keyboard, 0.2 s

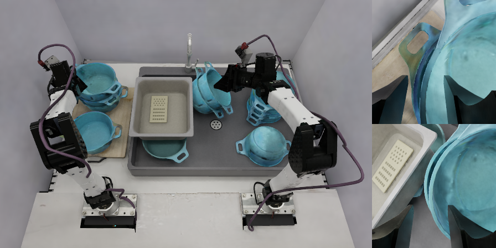R 146 739 603, -75 40 53, 67 46 59, 38. L -457 808 631, -42 60 68, 73 -22 65, 42. Camera 975, 1 87 50, 100 -2 0

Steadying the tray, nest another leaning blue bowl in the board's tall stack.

L> d11 r23 s9 k1 e2
